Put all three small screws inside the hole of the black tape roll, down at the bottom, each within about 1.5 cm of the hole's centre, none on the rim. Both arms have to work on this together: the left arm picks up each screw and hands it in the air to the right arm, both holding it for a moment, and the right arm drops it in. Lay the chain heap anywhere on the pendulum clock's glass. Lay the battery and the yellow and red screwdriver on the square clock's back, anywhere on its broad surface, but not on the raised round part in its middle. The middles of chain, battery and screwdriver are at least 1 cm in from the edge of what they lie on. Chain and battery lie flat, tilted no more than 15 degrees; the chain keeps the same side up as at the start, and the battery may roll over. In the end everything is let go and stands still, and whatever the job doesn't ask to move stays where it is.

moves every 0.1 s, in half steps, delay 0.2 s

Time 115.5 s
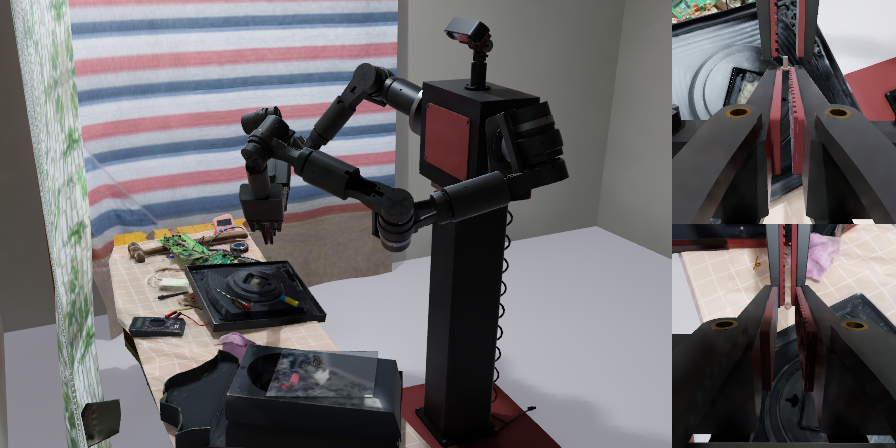C520 R462663687501564424400501500010e481656815 L461667684500576565600500499004e534618598

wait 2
R499502497e501500498
R498504493e501500496
R499504491e499500496
R499502496e499500497
hold
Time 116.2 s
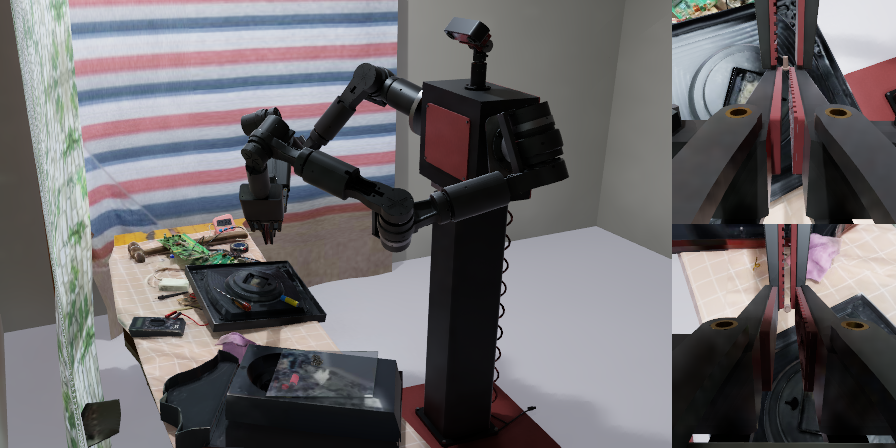C520 R462664686501564424400501500010e481656815 L461667683500576564600500499004e534618598

hold
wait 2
R500500500499500502495
R500500500500500500495
R500500500500500500495
hold
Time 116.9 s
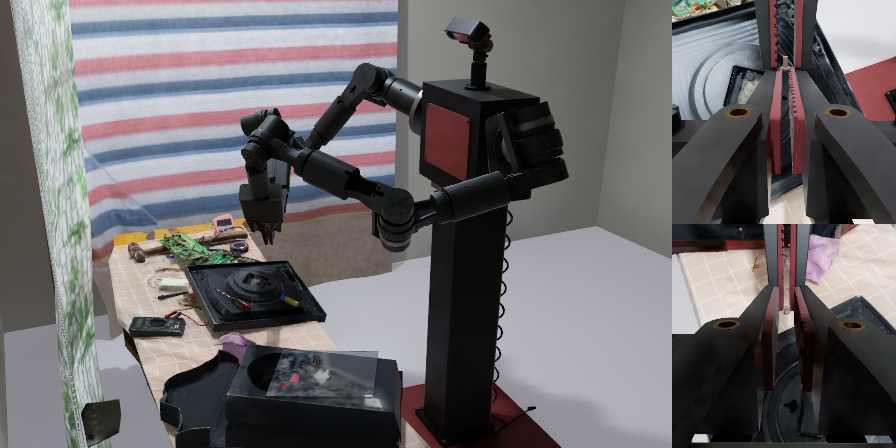C520 R461664685501564423400501500001e481656814 L461667683500576564600500500004e534618598

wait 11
L500500500500500500514
L500500500500500500509
L501492492500500500507
L500484481
L499484480
